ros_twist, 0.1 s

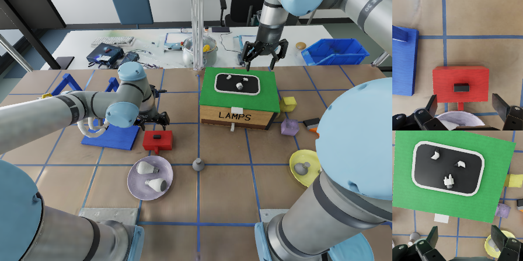R 566 -230 323, -8 -1 -100, 6 -100 1, 88. L 427 201 120, 0 0 -100, 1 -100 0, 88. Camera 1 -5 750, 55 3 -83, 1 -100 -2

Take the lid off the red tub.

right_twist: {linear: {x: 0.000, y: 0.000, z: 0.000}, angular: {x: 0.00, y: 0.00, z: 0.00}}
right_gripper: {position: 0.088}
left_twist: {linear: {x: 0.000, y: 0.000, z: 0.000}, angular: {x: 0.00, y: 0.00, z: 0.00}}
left_gripper: {position: 0.088}
